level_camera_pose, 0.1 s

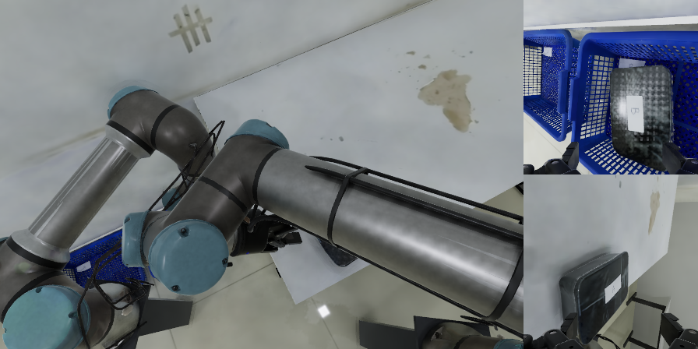R 78 543 132, 86 48 16, 43 -87 26, 87. L -404 1211 287, -47 76 -44, 62 65 45, 87. Camera 657, -3 91 41, 100 3 0
R520636283586548516543413526087 L399803322453576456562565545087

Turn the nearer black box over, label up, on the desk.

done
